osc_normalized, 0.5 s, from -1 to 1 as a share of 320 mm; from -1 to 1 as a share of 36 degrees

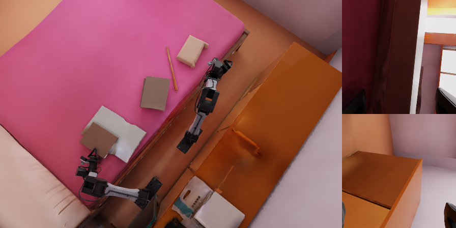R 103 -801 436, -21 -88 -44, -10 -42 90, 98. L 499 271 240, 53 -80 -28, 17 -22 96, 67. Camera 56 -87 1728, 12 -15 -98, -79 -62 0

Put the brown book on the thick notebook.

[0.000, 0.000, 0.000, 0.000, 0.000, 0.000, -1.00, 0.025, -0.034, 0.000, -0.003, 0.000, 0.003, -0.37]
